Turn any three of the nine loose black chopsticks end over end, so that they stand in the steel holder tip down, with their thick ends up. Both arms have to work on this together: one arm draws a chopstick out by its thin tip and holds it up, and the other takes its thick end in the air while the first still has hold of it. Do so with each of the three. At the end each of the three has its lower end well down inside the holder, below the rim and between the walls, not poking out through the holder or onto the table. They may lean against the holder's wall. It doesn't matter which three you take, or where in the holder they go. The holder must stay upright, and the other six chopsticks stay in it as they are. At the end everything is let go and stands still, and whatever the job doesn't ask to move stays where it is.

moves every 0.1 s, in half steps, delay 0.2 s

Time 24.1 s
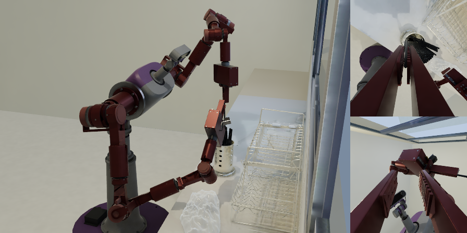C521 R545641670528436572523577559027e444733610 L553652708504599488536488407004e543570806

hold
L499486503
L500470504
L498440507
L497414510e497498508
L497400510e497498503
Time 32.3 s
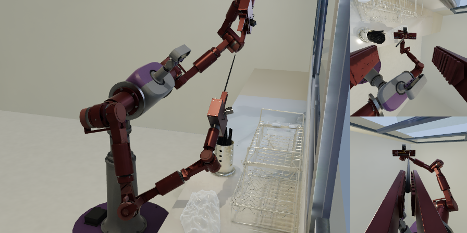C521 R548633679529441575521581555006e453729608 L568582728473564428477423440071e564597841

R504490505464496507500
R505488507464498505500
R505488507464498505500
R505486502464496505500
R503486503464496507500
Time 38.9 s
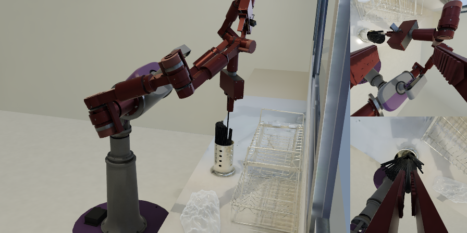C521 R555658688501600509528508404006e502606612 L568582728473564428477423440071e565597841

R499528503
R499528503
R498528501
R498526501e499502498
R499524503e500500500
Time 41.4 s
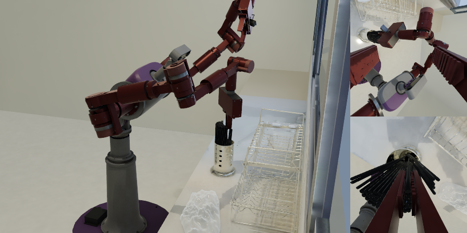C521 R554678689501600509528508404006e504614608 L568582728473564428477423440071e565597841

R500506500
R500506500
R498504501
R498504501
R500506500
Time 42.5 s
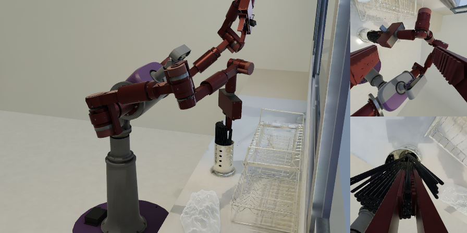C521 R554680689501600509528508404006e504615608 L568582728473564428477423440071e565597841

hold
hold
hold
hold
hold
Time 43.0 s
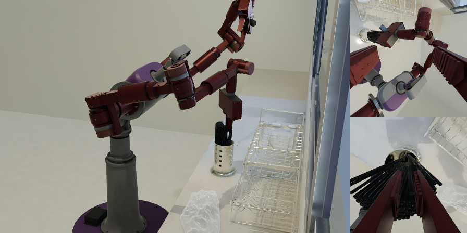C521 R555680689501600509528508404014e504614608 L568582728473564428477423440071e565597841

R500496500
R500490500
R501470497
R500452496
R496444491508504499500
R495444487515506501500
R492450479522512502500
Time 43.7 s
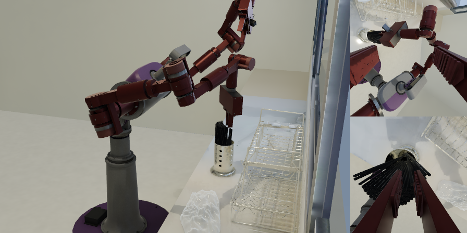C521 R554672688500599510527510404014e502612606 L568582728473564428477423440071e565597841

R489458476529516502500
R488460475531516503500
R488462475531516503500
R489462472531516503500
R489462472531516503500e452518430
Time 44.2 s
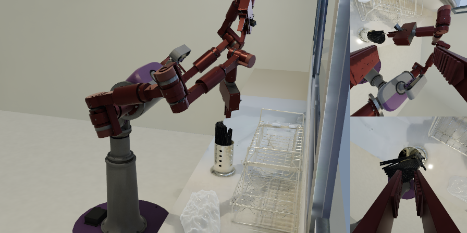C521 R551660682501594535514534407014e494614591 L568582728474564428477423440071e564597842

R489460470531518503500e448518432
R487460473530518501500
R489464472530516501500
R489462472531516503500
R490462474529516504500
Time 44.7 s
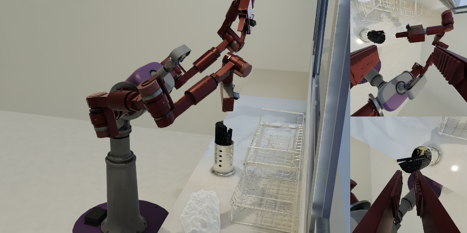C521 R548649676507580560500560420014e482621573 L568582728474564428477423440071e564597842

R491466476527516503500
R493476481520512501500
R495484487513506501500
R498492494507502502500
hold
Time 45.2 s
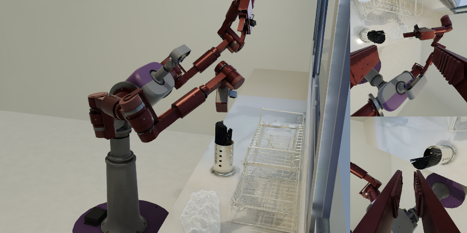C521 R546641670513566574490575435014e471627563 L568582728473564428477423440071e564597841

hold
hold
L491506486504500500500e498492490
L466528451513500501500e490472469
L434560410524496502500e478450448
L408596381534492500500e465432425
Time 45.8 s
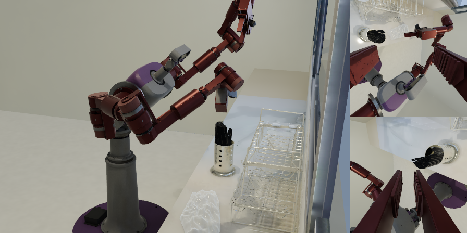C521 R546641670513565575489576436014e470628562 L565584724473567431477426437071e562592836

L396636373542488499500e447418407
L402672388547480499500e431416396
L423698416550470496500e416420393
L449708449548464492500e405430391
L481702484545460489500e401442396
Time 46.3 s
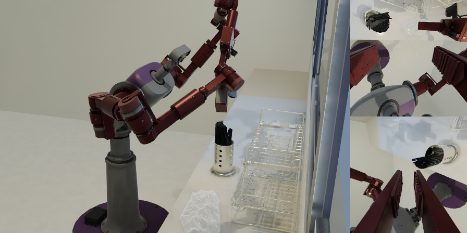C521 R546641670513565575489576436014e470628562 L543618696480587455489453413071e550576817

L511680513538458488500e404458406
L527646531529460487500e418472424
L530604534521468488500e436484443
L522558524512480491500e461492466
L510520509505492496500e484498487
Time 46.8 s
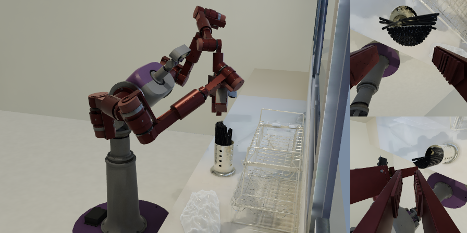C521 R546641670513565575489576436014e470628562 L543668697502599487524487404071e527564793

L503504501
L500500500
hold
hold
R500500500506502498513 L503502503500502500495
R500502500511502496513 L507502508500502500495
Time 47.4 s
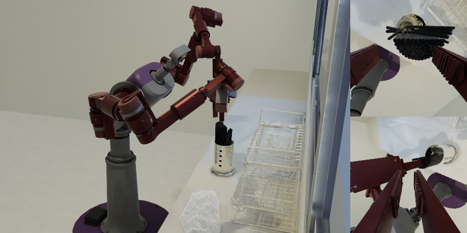C521 R546641670513565575489576436014e469630561 L544670698504599489528488405071e525563790

R500502500521502494500 L511504513502504499495e546514521
R501502497529504493500 L515504518502506499495e559522527
R499504496531504492500 L515506518501506502495
R499506498531504492500 L517504517502506499495
R501504497534504494500 L515504518502506499495e545520522
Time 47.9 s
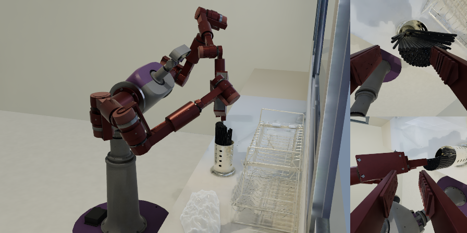C521 R546641671518549585493587452026e465638557 L547671701504599489525489404062e531566793

R501504497534504494500 L515506516502504499495e554526524
R499504498518504497500 L507506508501502502495
R498504501518504497500 L507504508501502502495
R499500498529504491500 L511504511502504499495
R499506498518502497500 L507504506500502500495e523514510
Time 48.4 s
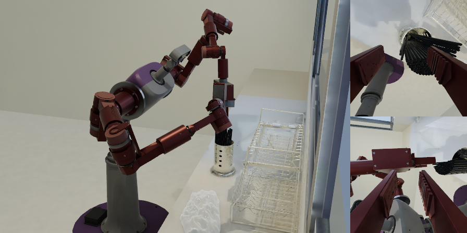C521 R546640671523524594498597476026e456653553 L551672704504599490521490403054e540569798

R499506498518502497500 L503508501500500500495e526516507
R500498500527504492500 L501512502500502500495
R500502500518502497500e491564510 L501508502500502500495
R497508499516502498500e493570515 L500508500500500500495
R499500498523504493500 L501510497500500500495
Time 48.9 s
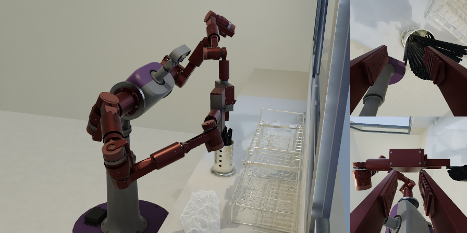C521 R545641671526501596503600498026e451667554 L552674706504600491519491402044e544572799

R500506500522502496500 L502510499500500500495
R498508501521500499500 L500510500500500500495
R499502498522502496500e495588536 L500508500500500500495
R500502500521502494500e495596544 L500508500500500500495e513510499
R500504500512502498500 L500506500500500500495e511508500
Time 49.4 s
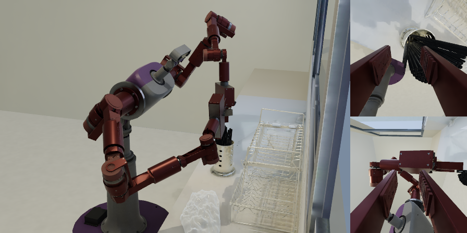C521 R546641670529481594509598517026e448684559 L552676706504599490519490402035e544572799

R499502498513502499500 L499506498500500500495
R500498500518502495500e497576548 L500506500500500500495
R502502499518502495500e497586559 L500506500500500500495
R499502498516502496500 L500504500500500500495
R498502501516502496500 L500504500500500500495
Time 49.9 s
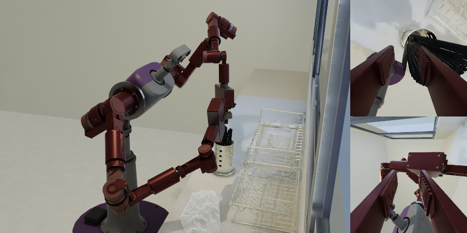C521 R546642670530466589513594532026e447703569 L552678705504599491518490402027e546573798

R500502500516502496500e496566562 L502504499500500500495
R499502498518502495500e498570574 L502504499500500500495
R500502500518502495500 L500504500
R500502500518502497500 L500504500
R499500498522502496500e495562588 L500504500
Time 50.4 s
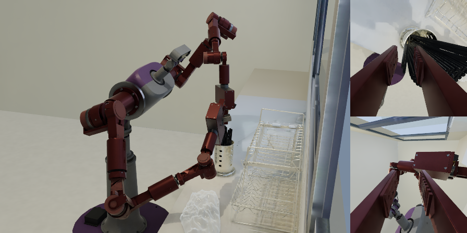C521 R545642670529452583518588545026e445719585 L552679705504599490518490402019e546574798

R499500498521502494500e496564602 L500506500
R501500497518502495500 L500506500
R500500500514500497500 L500504500
R500500500507500497500
Re500518540 L500502500
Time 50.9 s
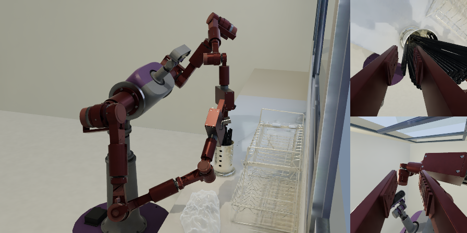C521 R545641670528438573522578558026e444730602 L552680705504599490518490402019e546574798

Re500516540
hold
hold
hold
hold
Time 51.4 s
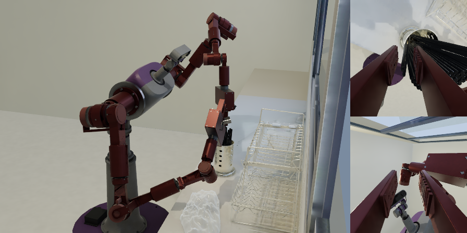C521 R545641670527436572523577560026e445733608 L552680705504599490518490402019e546574797

hold
L500502500500500500495
L500502500500500500495
L500500500500500500495
L500500500500500500495
L500500500500500500495
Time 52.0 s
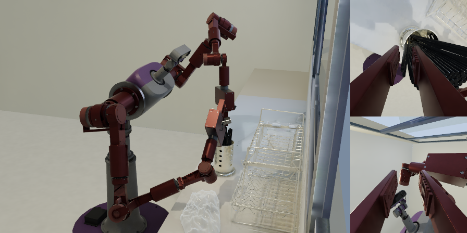C521 R545641670527436572523577559026e445732608 L552680705504599490518490402013e546574797

L500500500500500500495
L500500500500500500495
L500500500500500500495
hold
hold
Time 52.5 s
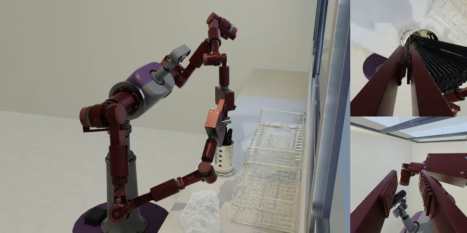C521 R545641670527436572523577559026e445732608 L552680705504599490518490402003e546574797

hold
L500500500500500500508
hold
hold
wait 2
L500486500
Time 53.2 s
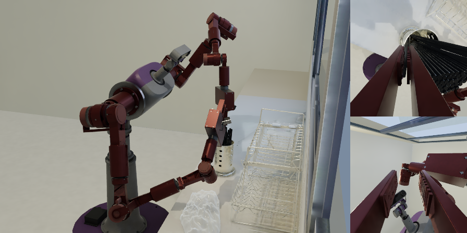C521 R545641670527436572523577559026e445732608 L552680705504599490518490402003e546574798

L500472500
L498442501
L497416503502498499500
L498406505
L496406506
L498424505
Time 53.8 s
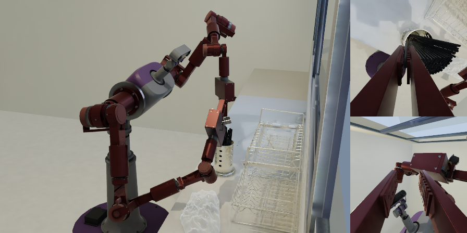C521 R545641670527436572523577559026e445732608 L551667706504600492519491402003e544572800

L499444503e507502512
L500472500e512508508
L500494500
hold
hold
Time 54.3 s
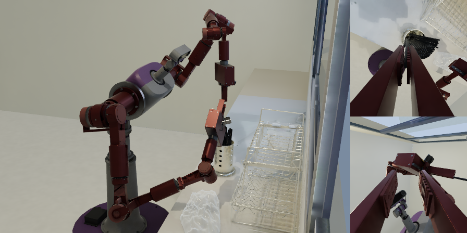C521 R545641670527436572523577559026e445732608 L551652706504600491519491402003e542570803

hold
L498488501
L499474503
L500446504
L498420505e497498510
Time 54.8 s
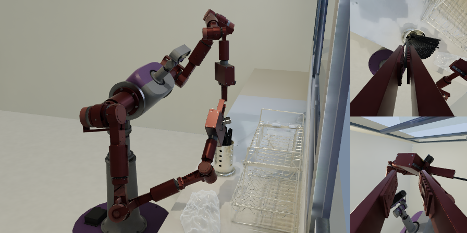C521 R545641670527436572523577559026e445732608 L551650707504600492520491402003e542570803

L497404508e498498505
L497402508
L498410507496502500500
L500416506491504499500
L507440506485510501500e520510531
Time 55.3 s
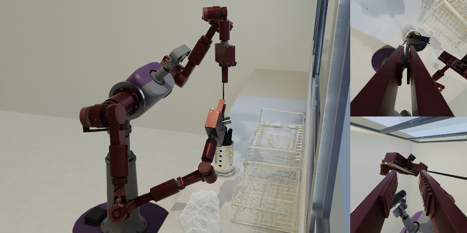C521 R545641670527436572523577559026e445732608 L550626709504599491519490402003e541569805

L512462504480516503500e541522546
L514474503474518504500
L516480502471518502500
L517482504472518504500
L517482504472518504500
